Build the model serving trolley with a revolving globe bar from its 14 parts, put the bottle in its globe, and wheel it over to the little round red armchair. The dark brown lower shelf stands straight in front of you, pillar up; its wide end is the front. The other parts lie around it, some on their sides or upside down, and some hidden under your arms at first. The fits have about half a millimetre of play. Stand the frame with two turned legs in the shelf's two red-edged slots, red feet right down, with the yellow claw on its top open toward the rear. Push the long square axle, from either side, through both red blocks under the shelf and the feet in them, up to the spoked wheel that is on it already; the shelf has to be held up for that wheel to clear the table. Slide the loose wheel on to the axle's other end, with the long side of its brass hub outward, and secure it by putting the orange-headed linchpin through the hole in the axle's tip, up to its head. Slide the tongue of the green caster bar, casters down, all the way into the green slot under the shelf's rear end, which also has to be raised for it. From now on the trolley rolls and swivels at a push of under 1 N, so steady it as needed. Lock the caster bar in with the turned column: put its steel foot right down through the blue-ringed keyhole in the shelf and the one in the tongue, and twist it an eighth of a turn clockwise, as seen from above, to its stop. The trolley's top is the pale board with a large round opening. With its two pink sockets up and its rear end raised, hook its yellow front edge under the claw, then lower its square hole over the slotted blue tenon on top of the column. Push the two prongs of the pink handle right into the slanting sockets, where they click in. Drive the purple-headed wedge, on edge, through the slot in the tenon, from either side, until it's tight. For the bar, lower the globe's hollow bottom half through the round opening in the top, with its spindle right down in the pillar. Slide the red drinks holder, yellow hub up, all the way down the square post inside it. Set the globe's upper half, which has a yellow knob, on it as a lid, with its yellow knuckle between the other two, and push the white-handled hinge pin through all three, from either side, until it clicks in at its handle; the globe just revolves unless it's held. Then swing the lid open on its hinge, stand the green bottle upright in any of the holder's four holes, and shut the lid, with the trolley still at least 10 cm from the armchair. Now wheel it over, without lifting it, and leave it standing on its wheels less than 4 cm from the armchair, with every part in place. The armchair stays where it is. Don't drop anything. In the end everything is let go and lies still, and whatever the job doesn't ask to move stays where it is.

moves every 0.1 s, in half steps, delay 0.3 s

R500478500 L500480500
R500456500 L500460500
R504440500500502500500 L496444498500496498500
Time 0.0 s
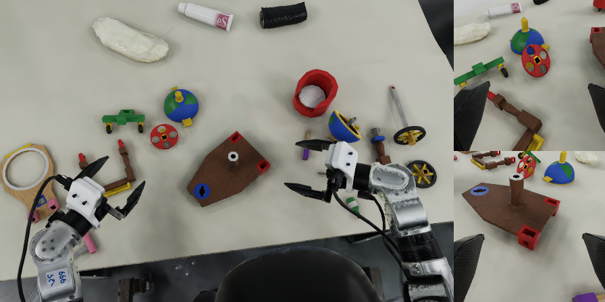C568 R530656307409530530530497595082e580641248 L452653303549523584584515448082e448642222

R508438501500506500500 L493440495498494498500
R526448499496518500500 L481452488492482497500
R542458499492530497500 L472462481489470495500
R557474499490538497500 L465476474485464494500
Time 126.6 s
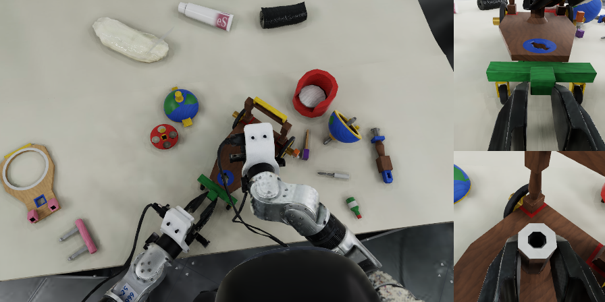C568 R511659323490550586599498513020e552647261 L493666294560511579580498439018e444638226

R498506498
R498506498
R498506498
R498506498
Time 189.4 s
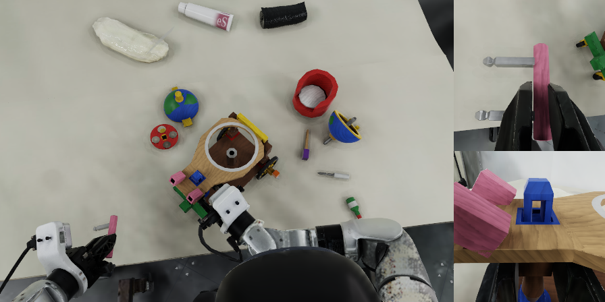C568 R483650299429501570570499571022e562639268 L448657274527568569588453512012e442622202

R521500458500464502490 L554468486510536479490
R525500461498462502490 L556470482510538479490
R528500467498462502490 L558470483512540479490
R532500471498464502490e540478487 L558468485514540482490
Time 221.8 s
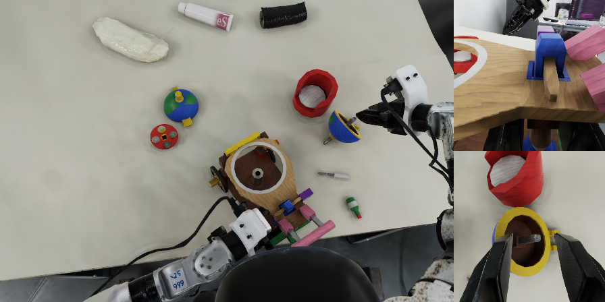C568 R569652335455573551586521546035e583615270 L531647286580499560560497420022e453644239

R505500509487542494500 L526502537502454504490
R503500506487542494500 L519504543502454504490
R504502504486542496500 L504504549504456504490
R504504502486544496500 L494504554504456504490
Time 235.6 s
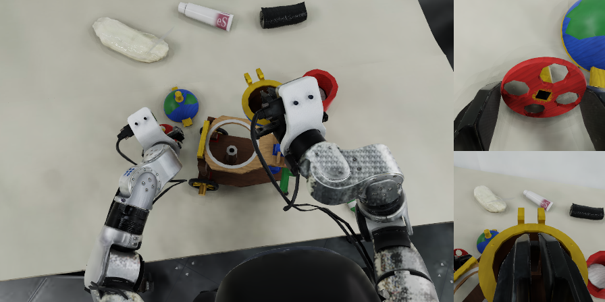C568 R512616322459528587590499543008e560630277 L465671330483574565586480546060e457636257

R492506499502504502494
R496508500502502504494
R494510499
R494510499500502504494
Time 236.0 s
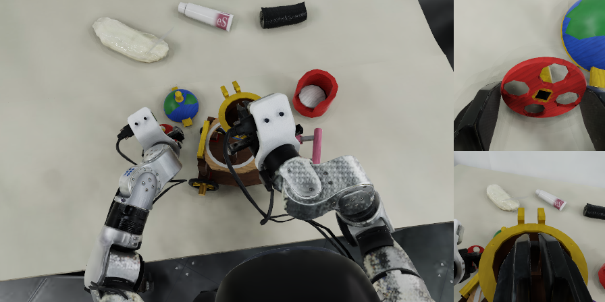C568 R504618319458527587590498544008e554633276 L465671330483574565586480546060e457636257

R496508502500502504494
R498508502
R498508502502502504494
R498508502
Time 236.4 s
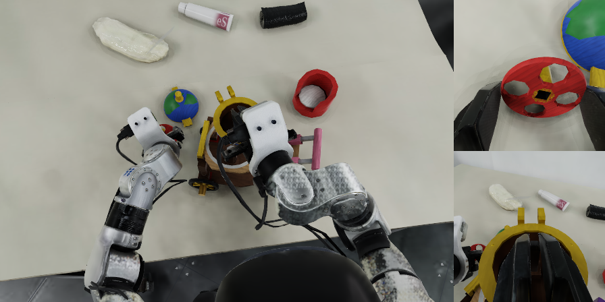C568 R502620317457526586589497545008e553634275 L465671330483574565586480546060e457636257

R502504504
R505500507498504504494
R509498507498504504494
R509500507498504504494
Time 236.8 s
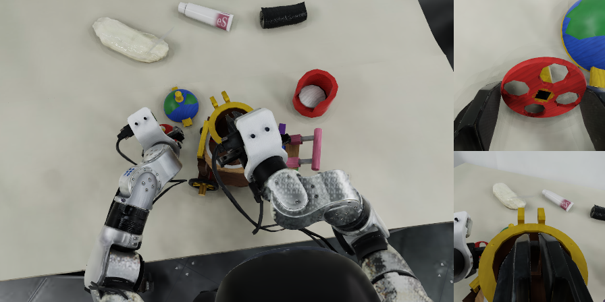C568 R500622316455525586588496547008e553636274 L465671330483574565586480546060e457636257

R509498507498506504494
R509498507498506504494
R509500507498504504494
R505500507
R504500504
hold
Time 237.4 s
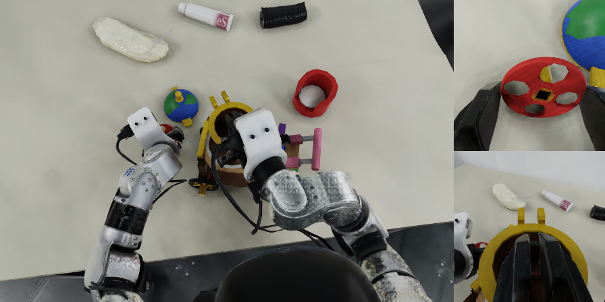C568 R500622316456525586589496546008e553636274 L465671330483574565586480546060e457636257

hold
hold
hold
R498508500 L496480496502502500490
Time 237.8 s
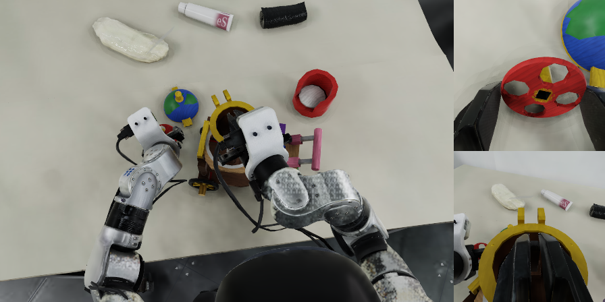C568 R501622317456525586589498546008e553636274 L465671330483574565586480546060e457636257

R498516500 L491458489
R498522500 L500456480514514500490
R496520498500500498494 L513468475526526499490
R496518498 L518472468534534500490
R496520498 L518464470538534500490
R496522498500500500494 L516460464538534502490
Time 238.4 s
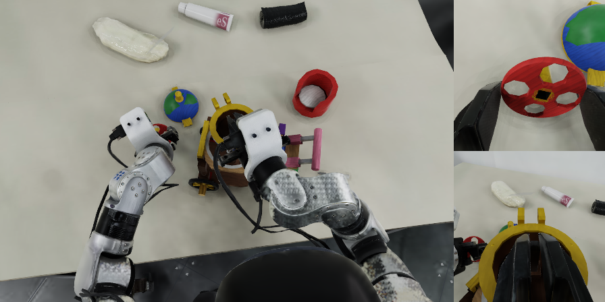C568 R501625317456526586589499545008e554638272 L463667327485571569588479542060e453636254

R498520498 L517460460538534502490
R498512498 L520458452538532502490
R498504498 L522456448540532501490
L526456447540532501490
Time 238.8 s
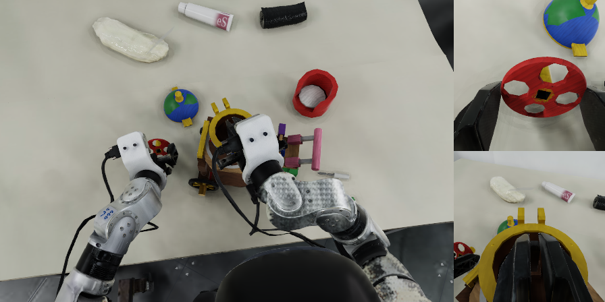C568 R500629317457527586589499545008e554640270 L464664319500557582595474518060e446637240

L528456447542532503490
L536458448542532501490
L540464448542532501490
L546468453542530501490
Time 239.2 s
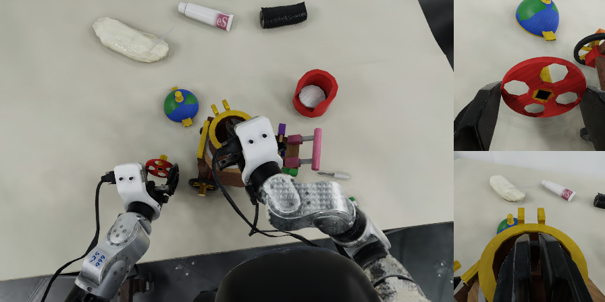C568 R500630317457527586589499545008e555640270 L468661308517540590596473494060e442635225

L547476457538530498490
L534490470524520499490
L530500471520518500490e523518478
L532502471518516498490
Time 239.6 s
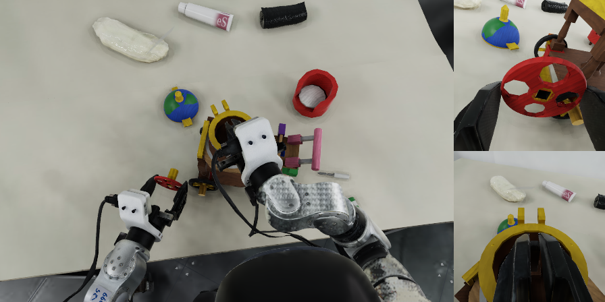C568 R500629316457526586589499545008e555640270 L475655299534518592593477470060e443635215

L529504473518516498490
L518502480514512500490
L520508480510510499490
L520506482510510497490
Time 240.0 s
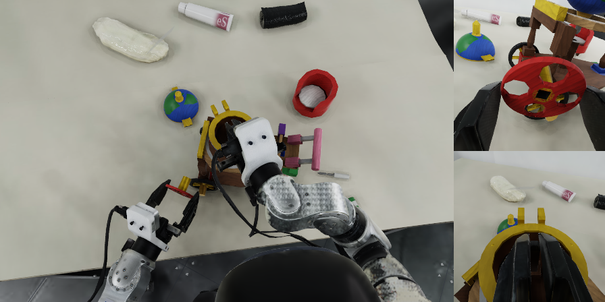C568 R500630316457526586589499545008e555640269 L480653295544504590588481457060e447638212

L520506484508510497490
L518506484508508497490
L518508482508508499490
L520508482508510497490
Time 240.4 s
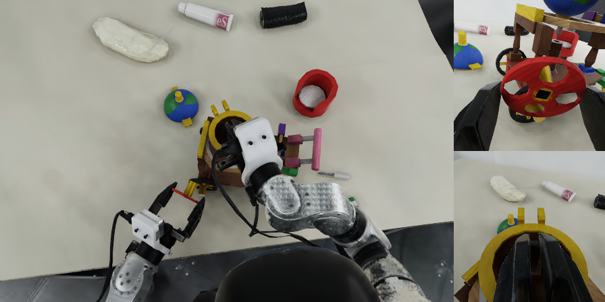C568 R500630316457526586589499545008e555640269 L483653293549497587586484451060e449640212

L516506486506508499490
L509506489
L507506491
L505506493
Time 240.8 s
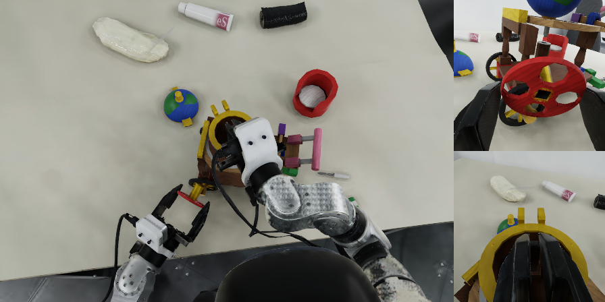C568 R500630316457526586589499545008e555640269 L486653292554491584583487445060e451642212

L505506493
L505506493
L503504494
L502504496
hold
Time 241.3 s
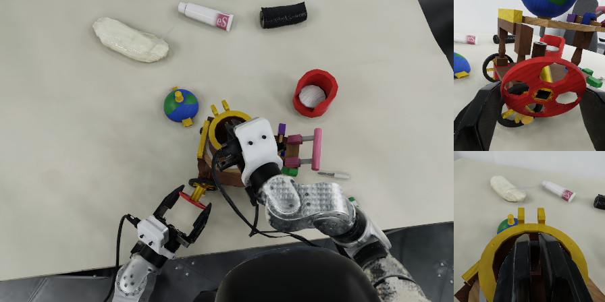C568 R500630316457526586589499545008e555640269 L487654291555490583582488444060e451642212

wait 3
R498506500498500500494
R498510498
R498514500
R498514500498502498494
R498514500
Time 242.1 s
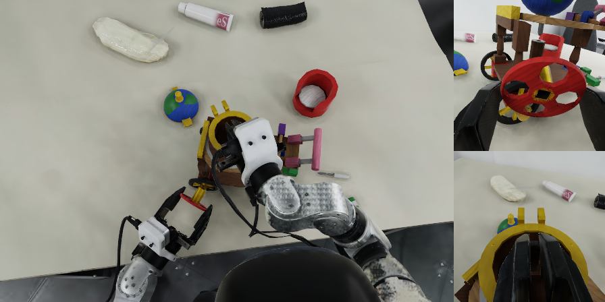C568 R500630316457527586589499545008e555640269 L487654291555490583582487444060e452642212

R500516502
R500518502
R500518502
R500514502
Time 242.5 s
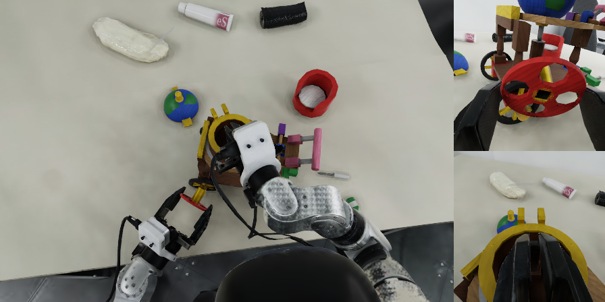C568 R500632316457527586589498545008e555641268 L487654291555490583582487444060e452642212

R500514500
R500516500
R500516502
R500514502
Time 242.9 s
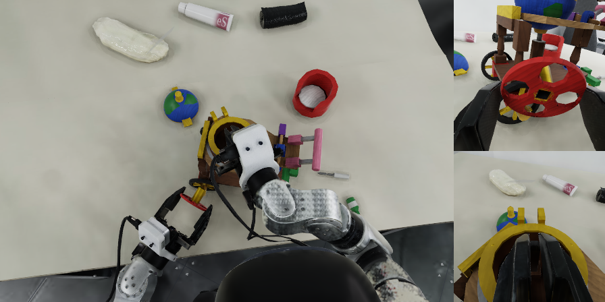C568 R500635316457528586589498545008e556642267 L487654291555490583582487444060e452642212

R500514502
R502514500
R502516500
R502512500
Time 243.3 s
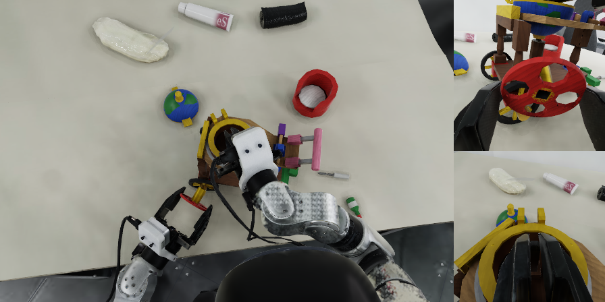C568 R500637316457527586589499545008e557643266 L487654291555490583582487444060e452642212

R502512500
R502512500
R502512500
R502512500
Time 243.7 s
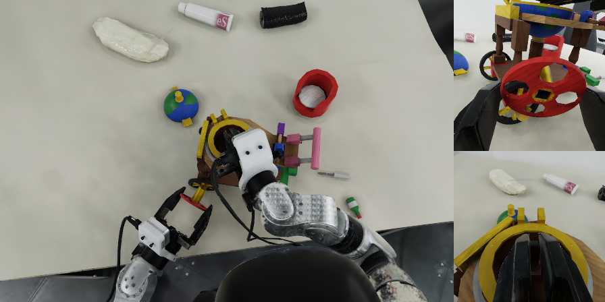C568 R499637316457526587590499545008e557643265 L487654291555490583582487444060e452642212

R502512500
R502512500
R500500500500500500494
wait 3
R500500500500500500524
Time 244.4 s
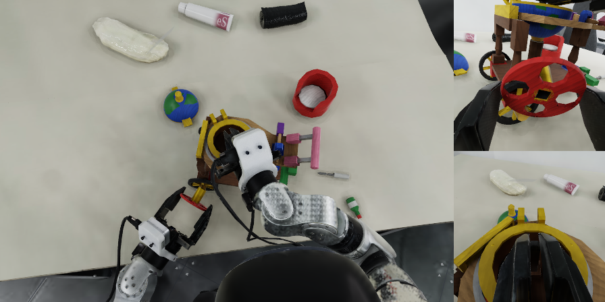C568 R499637316457526586589500545008e557643265 L487654291555490583582487444060e452642212

R500500500500500500524
R500496500500500502516
R498494500
R498496500
R500496500
R500496500
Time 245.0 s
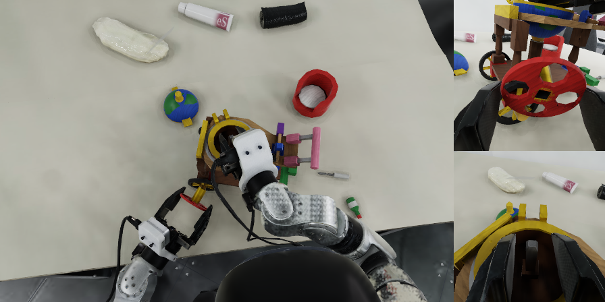C568 R500638316458527587590499544030e557644265 L487654291555490583582487444060e452642212

R500472496
R503450492
R501452488498486504500
R500472484491470507500
R500482482487462509500 L495488493507496507490
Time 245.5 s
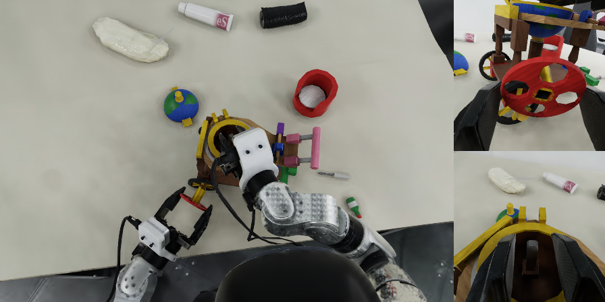C568 R500636316458527587590499544030e558643266 L487654291555490583582487444060e452642212

R496482479487460511500 L487476488516494514490
R495480477486460513506 L493452495526488519490
R497482477487460511506 L499434506532484522490
R497484477485460510505 L511426511533482524490
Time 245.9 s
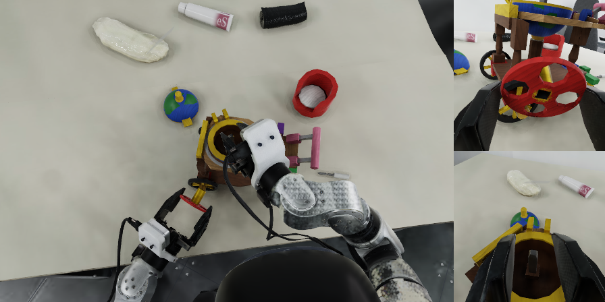C568 R500631313443529577581505558030e561640269 L487654290555490583583489445060e452642211

R497484477485460510500 L513428512533480524490
R497484475485462510500 L513436512533480524490
R499482478487462511500 L511440511534480522490
R497482475487462511500 L509446511534480522490
